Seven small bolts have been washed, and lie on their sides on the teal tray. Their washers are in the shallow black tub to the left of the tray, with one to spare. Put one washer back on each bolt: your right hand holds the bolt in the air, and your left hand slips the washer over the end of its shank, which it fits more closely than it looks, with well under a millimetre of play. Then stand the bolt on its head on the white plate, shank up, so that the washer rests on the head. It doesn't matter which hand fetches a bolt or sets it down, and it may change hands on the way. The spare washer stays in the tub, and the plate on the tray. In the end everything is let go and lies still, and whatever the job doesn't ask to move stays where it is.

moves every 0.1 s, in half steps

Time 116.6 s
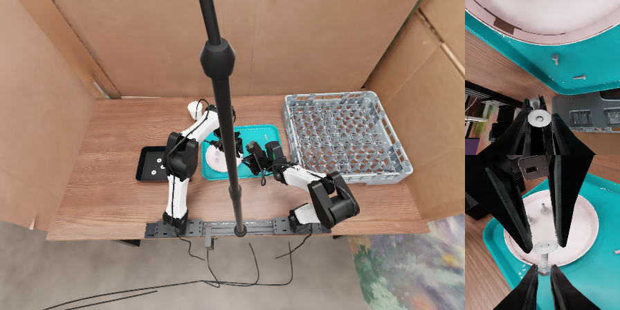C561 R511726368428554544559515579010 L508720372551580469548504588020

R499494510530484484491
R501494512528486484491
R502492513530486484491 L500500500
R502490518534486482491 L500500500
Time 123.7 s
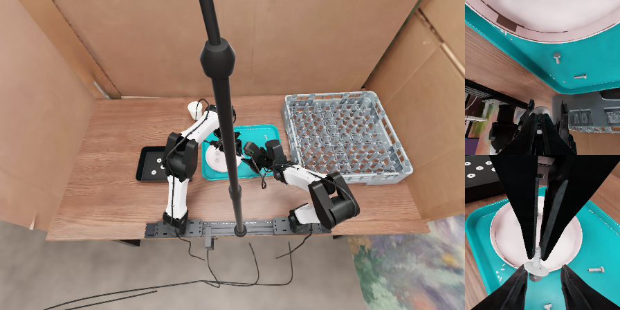C561 R513724371431553549551488585031 L508718371550581469548504588003

R546492479477510501505 L470500542534526518498
R538492489466514503500 L458520552538530525498
R524502503457518505500 L451534557539534529498
R513504513456522506500 L446544560537534533498
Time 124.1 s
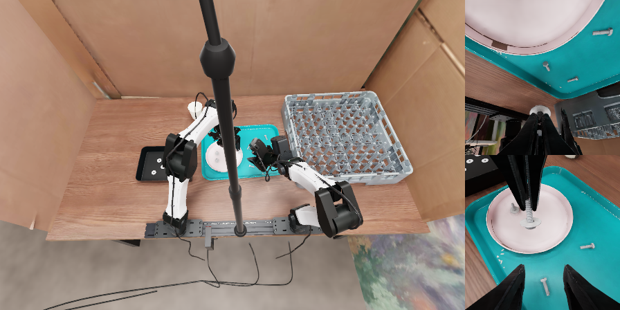C561 R519721372436562546557498582033 L505716377541589479559492580003

R510514518453528505500 L442554561533536538498
R511524517449532503500 L439560563530536540498
R513526520450536500500 L437562564528536541498
R516524523451540499500 L437558564528538541498
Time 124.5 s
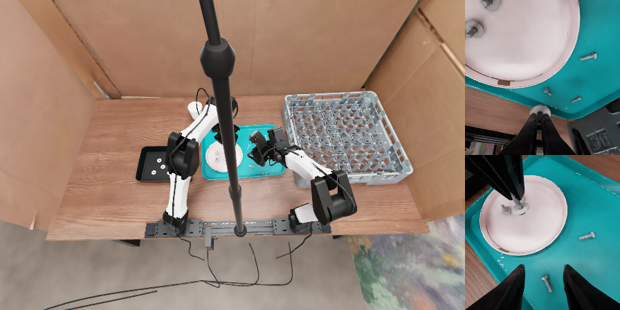C561 R520722376443572539567513573033 L499719384526596487573489568003

R517526525451542499500 L436560562526538543498
R518526524452544496500 L434560564526538545498
R519528521453544495500 L438574559520534544498
R518524519459542496500 L446582556517530539498
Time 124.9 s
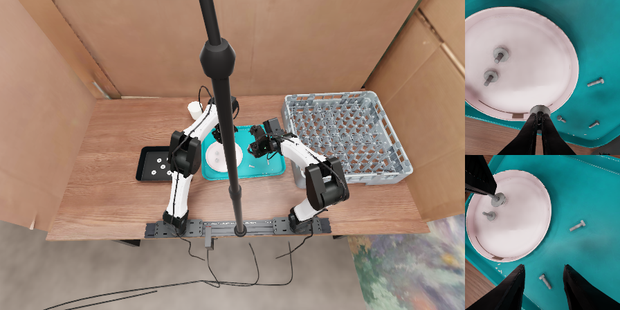C561 R521724381452582533579524556033 L493724391510599496584494554003

R515524512466536496500 L454578546512524533498
R514524507469534497500 L460578530505516525498
R515524504471532496500 L464578515500510522498
R512524504473528496500 L468578507496506519498
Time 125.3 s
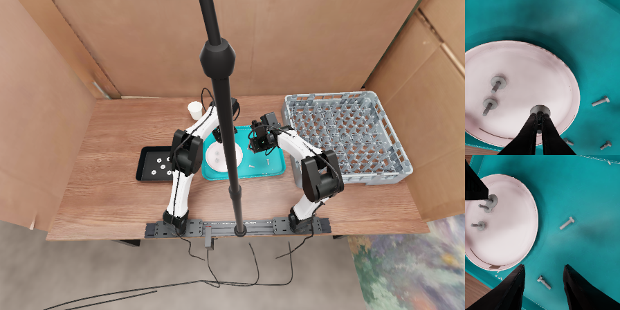C561 R522724385459586530587526542033 L491729395504600502588495548003

R510522501476526497500 L471576503495506518498
R508522494477522498500 L471568503494504516498
R509524496476522497500 L472564502494504516498
R509524499475524495500 L473564503496502515498
